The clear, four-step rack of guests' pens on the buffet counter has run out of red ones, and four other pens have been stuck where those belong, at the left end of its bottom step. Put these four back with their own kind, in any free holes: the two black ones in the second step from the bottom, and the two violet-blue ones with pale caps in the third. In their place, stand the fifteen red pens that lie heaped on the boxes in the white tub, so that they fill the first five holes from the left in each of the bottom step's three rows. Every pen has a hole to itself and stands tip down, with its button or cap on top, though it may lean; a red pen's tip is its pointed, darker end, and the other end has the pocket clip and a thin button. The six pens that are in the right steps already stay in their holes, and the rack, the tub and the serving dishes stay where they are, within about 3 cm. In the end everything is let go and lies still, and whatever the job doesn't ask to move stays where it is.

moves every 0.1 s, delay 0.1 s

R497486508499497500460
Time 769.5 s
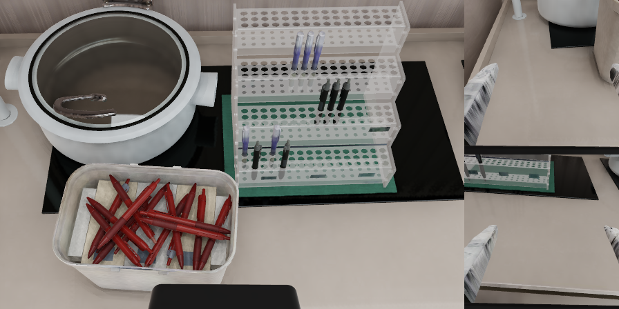C559 R582678280494512599600498506101 L419676284500511599600506499101

R495472515498495500460
R489460528498493500460
R485457537498492500460
R485463545497493500468
R482468549497493500484
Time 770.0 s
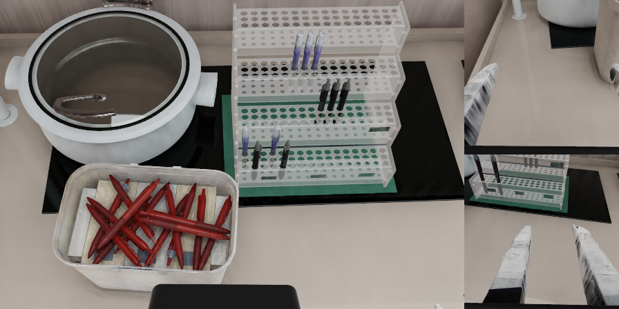C559 R578663291483515598599500517034 L419676284500511599600506499101

R472477551496491500500
R468482552497490500500
R467490552497491499500
R467495552498493499500
R462503550498493499500
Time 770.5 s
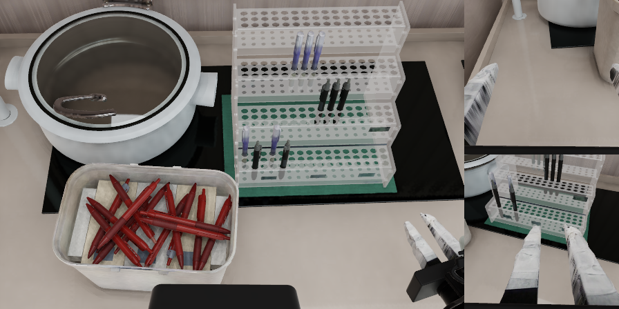C559 R567653313471518594596501529024 L419676284500511599600506499101

R460508548498493499500
R457515544497493499500
R456517542498493499500
R454523538498493499500
R454527535498494499500
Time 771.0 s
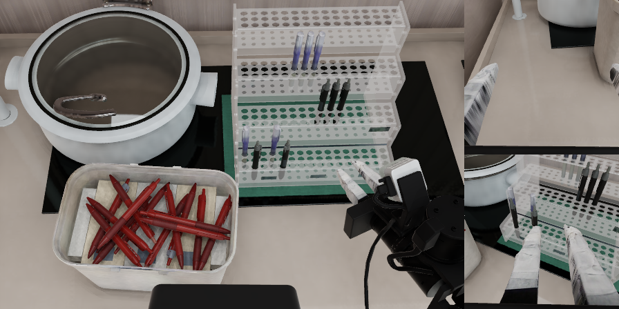C559 R546658337459522589591501542024 L419676284500511599600506499101

R453531530498494499500
R453533527499494499500
R461530519499495499500
R469526514499497499500
R484514507
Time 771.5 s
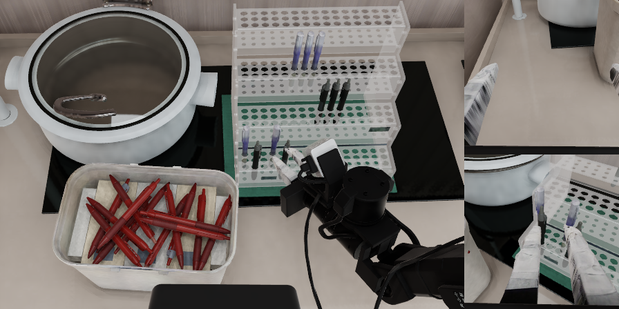C559 R527671349451525584586502550024 L419676284500511599600506499101

R494503503
R500498502
R500498501
R500499501
hold
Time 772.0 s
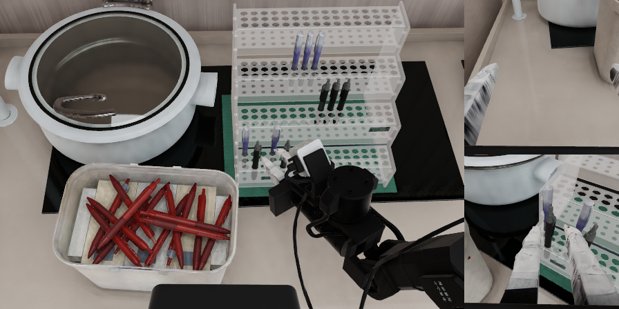C559 R523674351450525583586501551024 L419676284500511599600506499101

hold
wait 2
R497510506
R494520512
R491530517
R491532518498499499500
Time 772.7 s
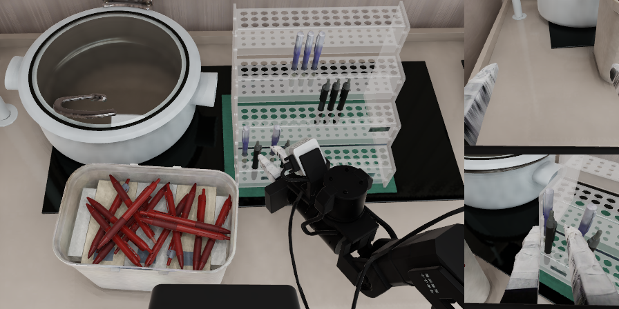C559 R521677354450523584586501551024 L419676284500511599600506499101

R491521518
R492513518
R494505513501500500493
R497503508500500500493
R500502503500500500479
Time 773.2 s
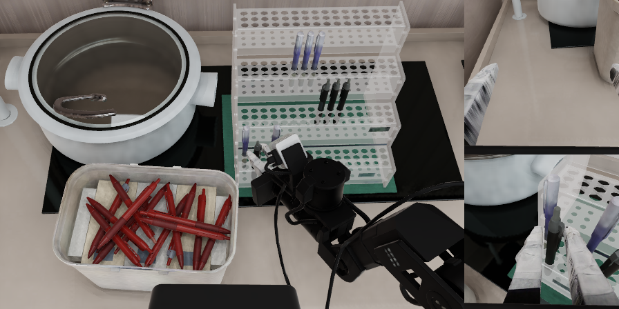C559 R517685361450524583586501552020 L419676284500511599600506499101

R501502501500500500482
R501503501499500499492
R501503501499500499492
R501502501499500500492
R501502500
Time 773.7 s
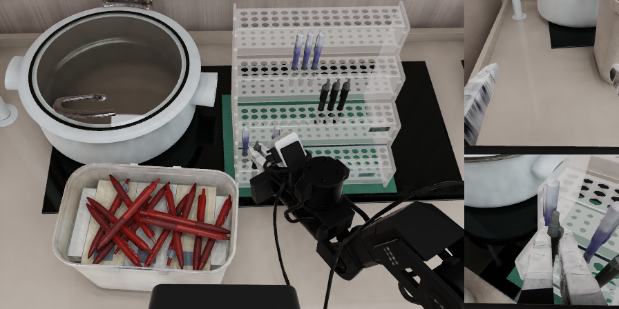C559 R517684361450524583586501552009 L419676284500511599600506499101

R501502500
R501501500
hold
R501491500
R501483500
R500470500
R499456500
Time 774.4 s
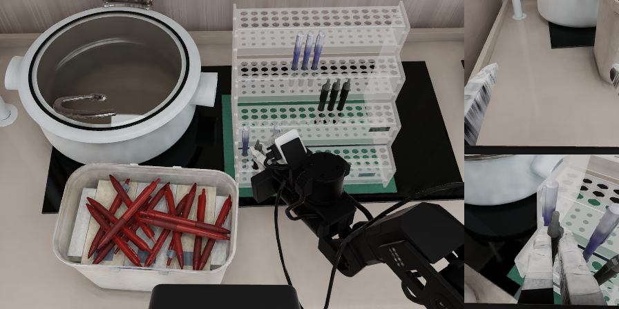C559 R517683361449527582585501552009 L419676284500511599600506499101

R504445502503500502493
R510442504503499502493
R519443507503498501493
R527443510503499501493
R536450513502500501493
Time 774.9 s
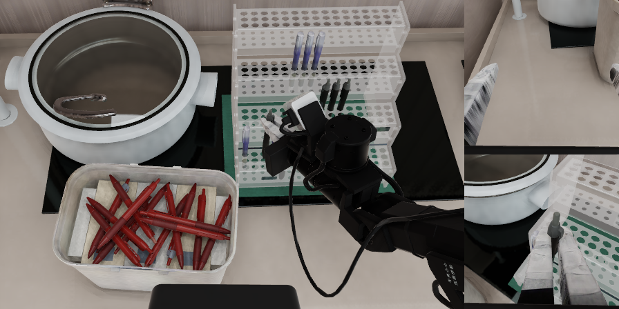C559 R522662363448527581584501554009 L419676284500511599600506499101

R541456514502499501493
R549473517
R553486519
R556495520
R555497519
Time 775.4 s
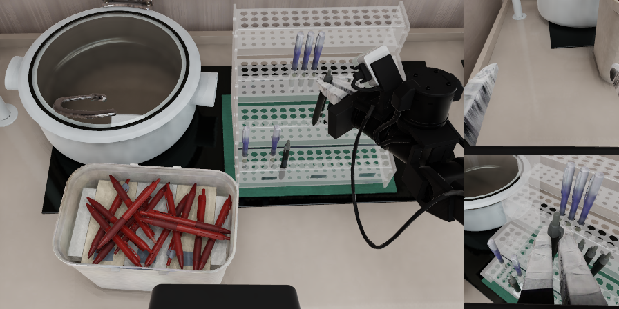C559 R544649369446525580583501556009 L419676284500511599600506499101

R542502515
R529506511
R512504505
R503500502
R499497500
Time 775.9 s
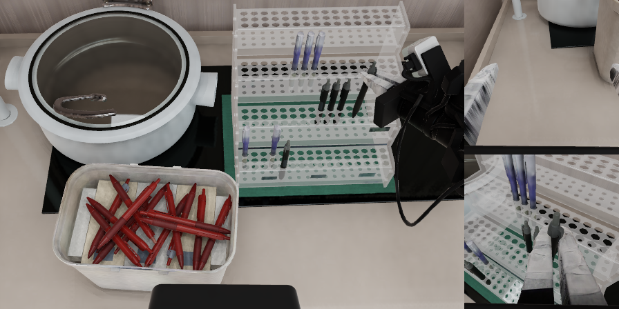C559 R559651374447526581584502554009 L419676284500511599600506499101

R498496500
R498496499
R498496499
R499498500
hold
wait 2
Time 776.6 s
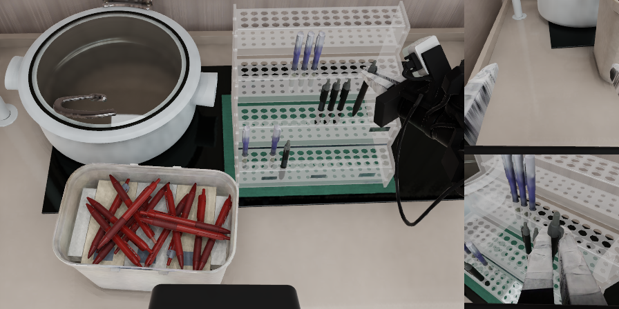C559 R559651375447525581584501554009 L419676284500511599600506499101

hold
R500501498
R500502496500500499493
R500505496
R500505498
R500507499
R500509500
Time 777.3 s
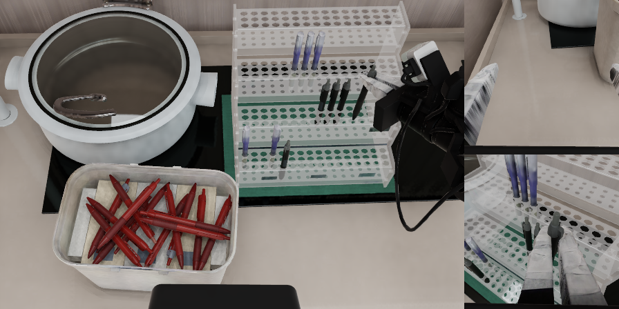C559 R559652374447526581584500555009 L419676284500511599600506499101

R500512500
R500514500
R500517501
R500518502
R500517502
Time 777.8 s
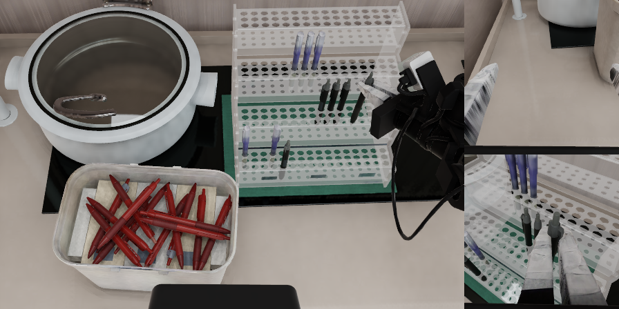C559 R559657374447525581584500555009 L419676284500511599600506499101

R499517502
R499513501
R499509501
R499503500500500500514
R500501500500500500514
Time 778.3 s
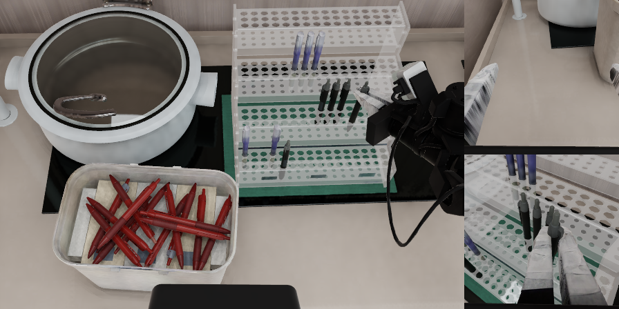C559 R559663374447525581584500555009 L419676284500511599600506499101

R500501500500500500511
hold
hold
hold
hold
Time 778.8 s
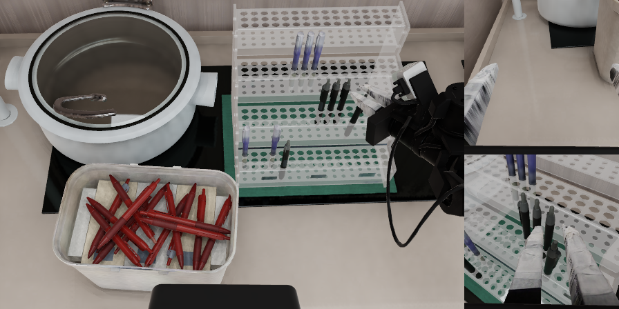C559 R559663374447525581584500555021 L419676284500511599600506499101

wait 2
R505494489
R510488479
R495498473500504499500
R477511473500508499500
R457528472499506500500
R454535474498506501500
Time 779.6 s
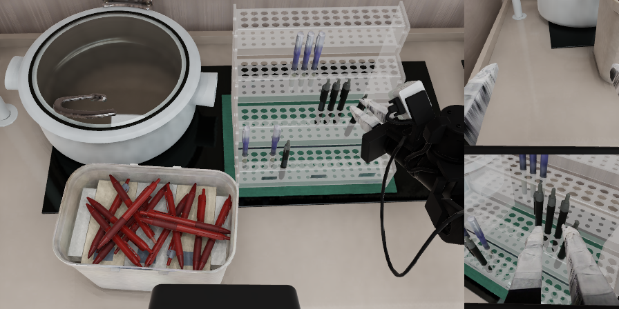C559 R556664365454525585588498548021 L419676284500511599600506499101

R454534475499506501500
R453535475500505501500
R462529480500504502500
R470523484499503502500
R485511492
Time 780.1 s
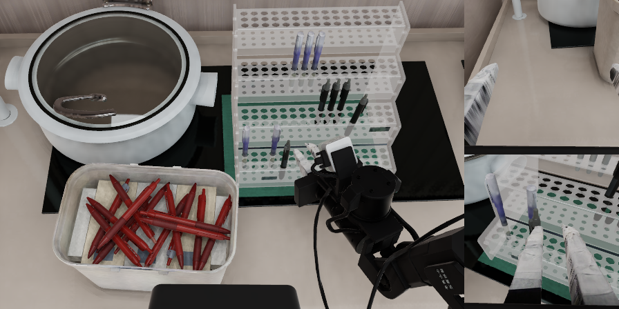C559 R536679356464524590593500537021 L419676284500511599600506499101

R494503497
hold
hold
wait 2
R499505507
R497512515
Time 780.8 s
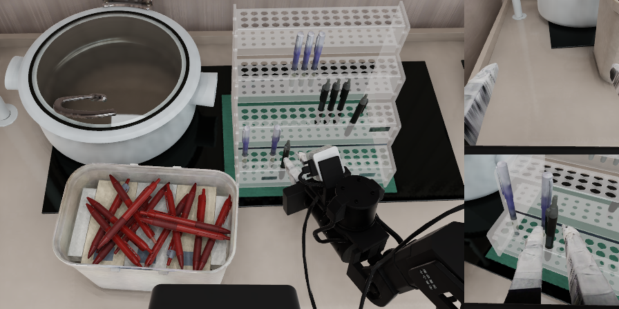C559 R533681355464524590593501537021 L419676284500511599600506499101

R495514518
R494511518
R495504513500500500496
R497500508
R498500503500500500481
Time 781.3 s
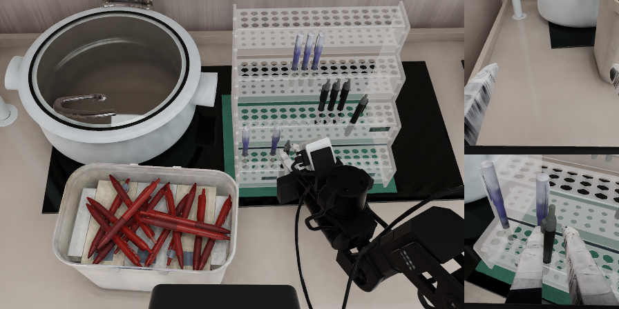C559 R531685361465524591593501536019 L419676284500511599600506499101

R499501501500500499483
R499502501500500499492
R499501501500499500492
R499502501500499500492
hold
hold
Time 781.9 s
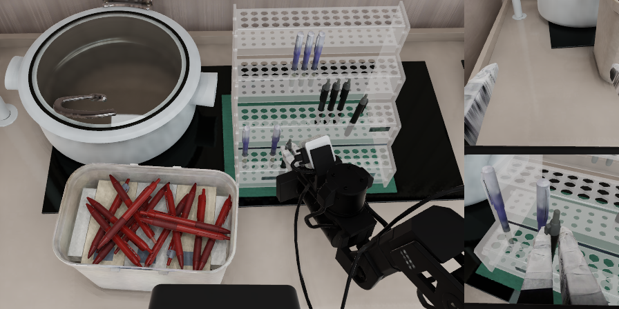C559 R531684362464523590593501536009 L419676284500511599600506499101

R500501500
hold
R500491500
R500483500
R500469500
R500458499
R502447502502498502492
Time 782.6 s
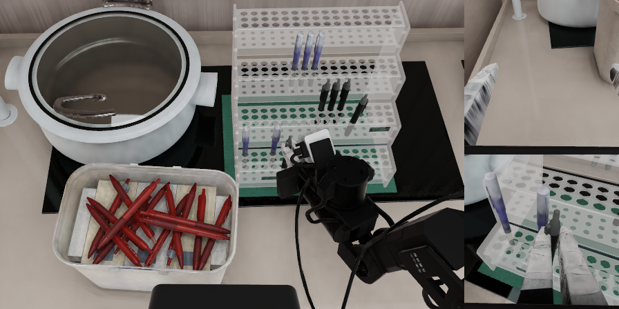C559 R531680362464527590593501537009 L419676284500511599600506499101

R505444504502496501492
R511441509503491501492
R517440512503488501492
R525447521502490501492
R527453527502492502492
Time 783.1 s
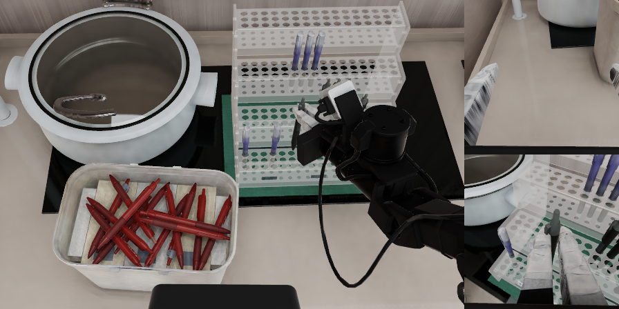C559 R533660364453527584587501549009 L419676284500511599600506499101

R523475525502497501492
R517497521
R506507509
R502503503
R501496499
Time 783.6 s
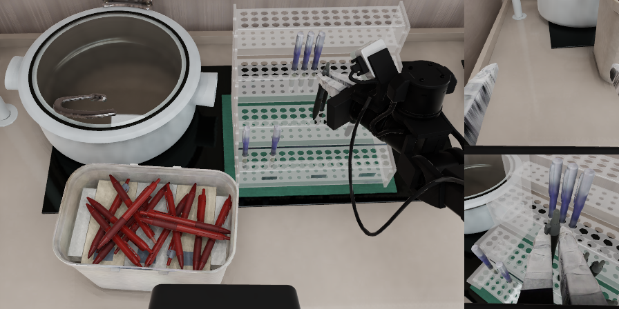C559 R542652374447526581584501554009 L419676284500511599600506499101

R500493498
R500493498
R500493498
R500494498
R500497499
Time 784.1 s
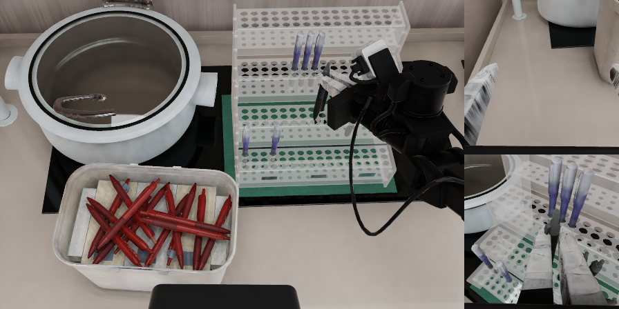C559 R543652374447526581584501554009 L419676284500511599600506499101

hold
hold
hold
R500500499501499500492
R501501497502499500492
R502503498
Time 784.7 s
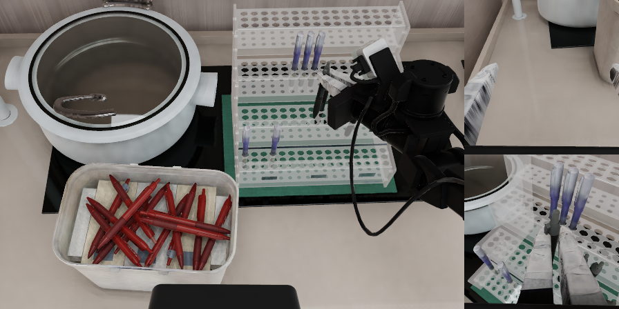C559 R542650374446524581583500555009 L419676284500511599600506499101

R501508498
R500511499
R500513500
R500515500
R500517500
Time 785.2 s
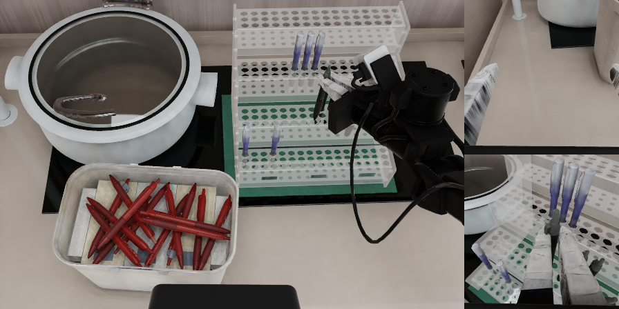C559 R543652373446522581583499555009 L419676284500511599600506499101

R500520501
R500520501
R500519502
R499519502
R500515501
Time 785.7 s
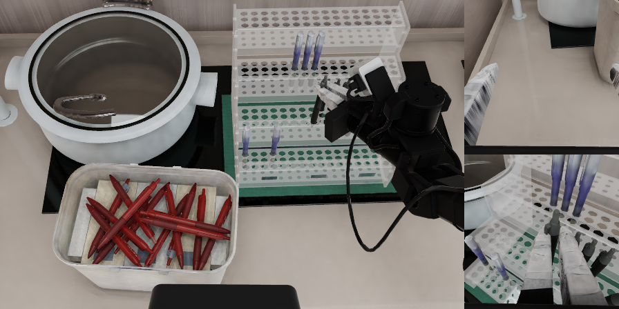C559 R543658374446522581583499555009 L419676284500511599600506499101

R500512501
R500507500499500500514
R500504500500500500513
R501504500500500500510
R500505500
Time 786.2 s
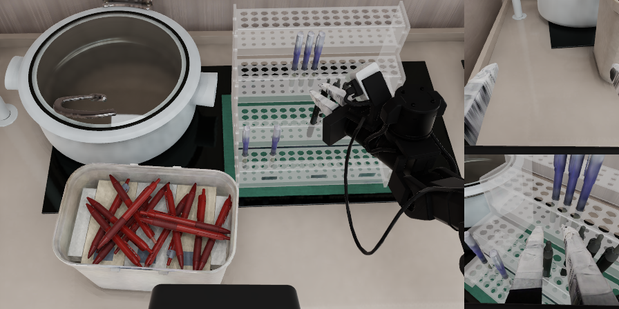C559 R542661374446522581583500556020 L419676284500511599600506499101

R501505500
R500504500
R500503500
hold
R506495491
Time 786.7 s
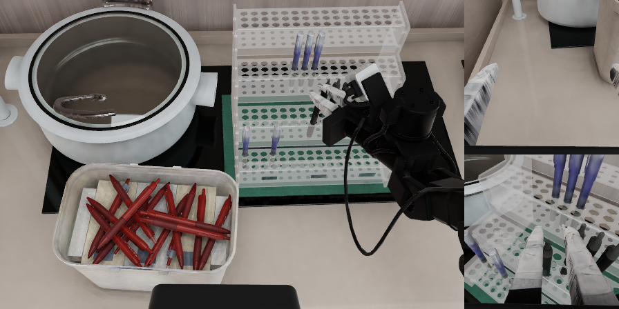C559 R542662374446522581583500556020 L419676284500511599600506499101

R511488481499501500500
R503490470499509500500
R489494464499515500500
R470518468498517500500
R464532479498520500500
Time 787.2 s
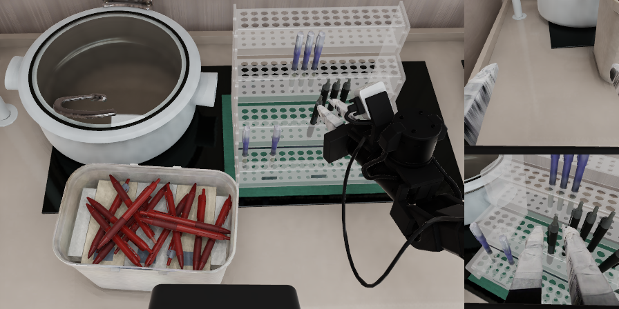C559 R543660364461523589592500540020 L419676284500511599600506499101

R462546487498521500500
R462548491498520500500
R470537494499515500500
R477524497501510500500
R488507500502505501500
